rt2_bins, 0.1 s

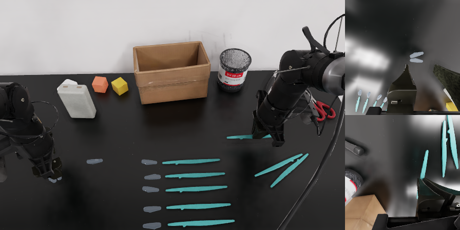R 377 -180 51, 0 12 -99, -100 -5 -1, 6. L 303 307 51, 0 0 -100, 88 48 0, 60. Camera 22 29 593, 61 0 -79, -1 -100 -1

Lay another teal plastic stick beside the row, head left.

0 128 139 128 129 128 128 255 128 129 124 128 128 128 127
